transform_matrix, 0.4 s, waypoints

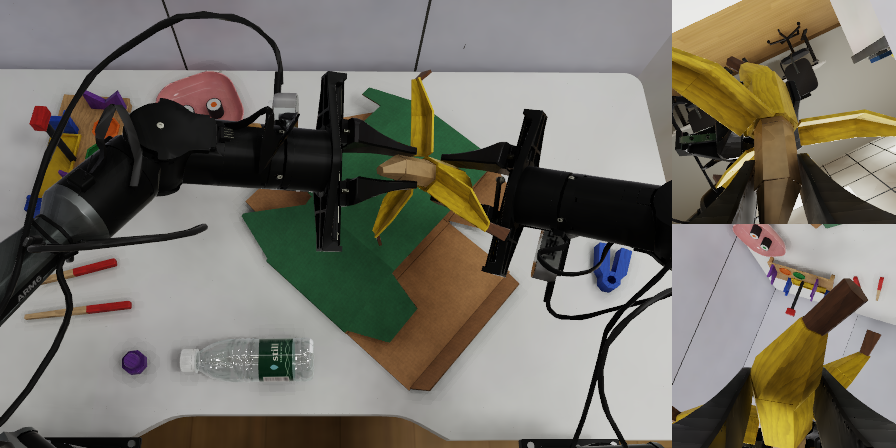R 282 -123 296, 40 81 -43, -90 26 -35, 37. L 271 -67 345, 8 -95 -30, 94 -3 34, 27. Camera -5 2 856, 39 -1 -92, 0 -100 1
right matrix: 0.174 -0.899 0.402 0.282 -0.533 0.258 0.806 -0.123 -0.828 -0.354 -0.434 0.296; gripper: 0.037
left matrix: 0.329 0.941 0.081 0.271 0.311 -0.027 -0.950 -0.067 -0.892 0.338 -0.302 0.345; gripper: 0.027

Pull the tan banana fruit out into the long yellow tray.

right matrix: 0.180 -0.881 0.437 0.289 -0.584 0.261 0.768 -0.137 -0.791 -0.394 -0.468 0.289; gripper: 0.000
left matrix: 0.366 0.925 0.100 0.263 0.302 -0.017 -0.953 -0.023 -0.880 0.379 -0.286 0.387; gripper: 0.000
